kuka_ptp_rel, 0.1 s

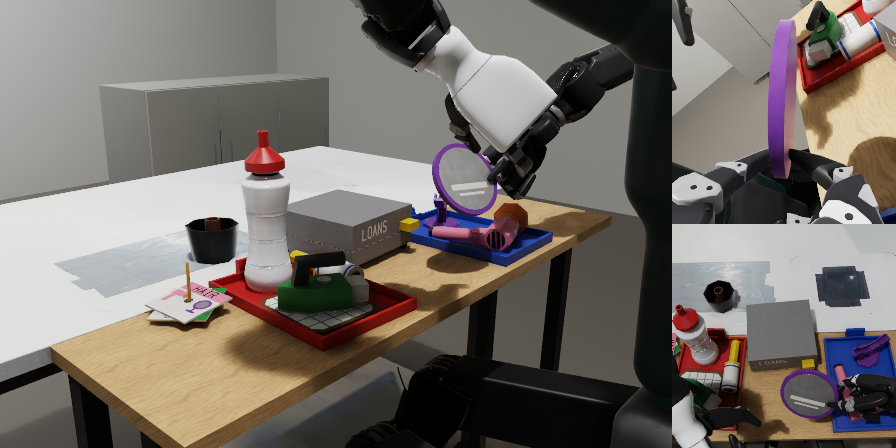R joints -67 -61 83 -33 92 25 -21, 319 -66 133, -21 90 -39, 79 -7 -61, 7, tips 20 78 203, 16 109 200, 3 69 135, -20 76 137, -43 84 138. L joints -115 49 -123 -34 112 5 45, 229 60 198, 24 -63 -74, -95 1 -32, 61, tips 4 74 186, 9 155 181, 20 97 133, 42 104 129, 65 111 125. Camera -164 746 349, 67 -68 -29, -72 -70 0

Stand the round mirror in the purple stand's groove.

R: PTP_REL {A1 -3.17, A2 -0.60, A3 2.52, A4 0.74, A5 -3.20, A6 -0.01, A7 2.38}
R: GRIP(0.0)
L: GRIP(62.2)
